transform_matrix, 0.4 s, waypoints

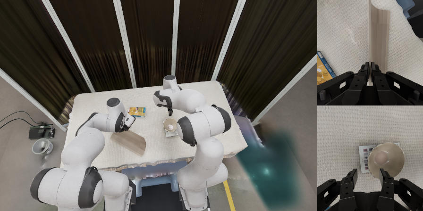R 495 -140 150, -17 -1 -98, -98 -4 17, 42. L 357 178 203, 1 -1 -100, -84 55 -1, 4. Camera -156 -42 1256, 54 -1 -84, -7 -100 -3
right matrix: 0.044 -0.984 -0.173 0.495 -0.999 -0.043 -0.008 -0.140 0.001 0.173 -0.985 0.150; gripper: 0.042
left matrix: -0.549 -0.836 0.005 0.357 -0.836 0.549 -0.009 0.178 0.005 -0.009 -1.000 0.203; gripper: 0.004

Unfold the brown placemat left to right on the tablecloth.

right matrix: 0.044 -0.984 -0.174 0.495 -0.999 -0.043 -0.009 -0.140 0.001 0.175 -0.985 0.150
left matrix: -0.369 -0.928 -0.046 0.336 -0.928 0.370 -0.032 0.216 0.047 0.031 -0.998 0.258; gripper: 0.000
